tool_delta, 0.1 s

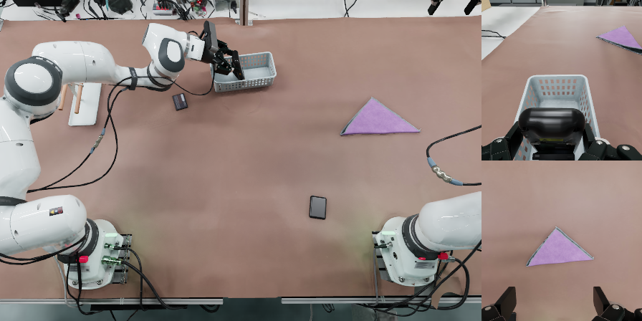R 554 583 640, 3 99 -10, 100 -3 -2, 88. L -21 917 758, 82 56 11, 13 0 -99, 70. Camera 1036, 0 94 35, 100 0 0

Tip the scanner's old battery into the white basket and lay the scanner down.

L504498500500510500460
